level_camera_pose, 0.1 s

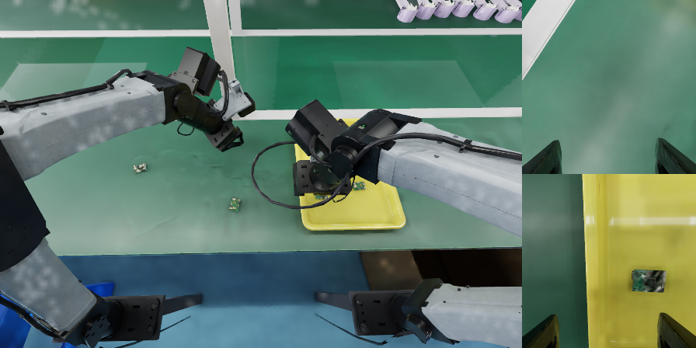R 122 466 205, -2 98 21, 100 1 3, 62. L -70 470 354, 41 86 31, 56 3 -83, 61. Camera 552, 1 89 45, 100 -1 0
R530616301498598521600501503062 L483618339541586531556503417061

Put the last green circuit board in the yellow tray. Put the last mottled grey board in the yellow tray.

R524616302502597523600499498062 L475614333542587526549502413062
